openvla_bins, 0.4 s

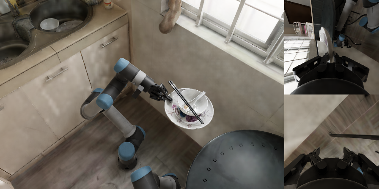R 467 438 1392, -1 58 81, 6 81 -58, 85. L 126 26 1071, 81 58 5, -34 39 85, 16. Camera 1693, 0 -59 -81

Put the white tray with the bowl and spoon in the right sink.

128 128 128 128 128 128 255 129 129 128 128 128 128 48
